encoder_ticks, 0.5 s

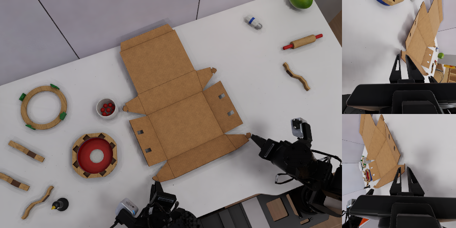R joints 39 70 -11 -20 -16 72, 216 -216 59, 73 24 -64, -36 -66 -66, 15. L joints -75 95 -36 -2 45 -107, 196 85 58, 74 -16 -65, 44 -62 65, 14. Camera 171 51 843, 24 -9 -97, -36 -93 0
2497,2845,1925,1820,1862,2864,15,1200,3128,1634,2031,2559,836,14

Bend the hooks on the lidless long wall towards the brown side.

2465,2937,1953,1706,1888,2838,0,1248,3168,1658,1944,2530,885,0
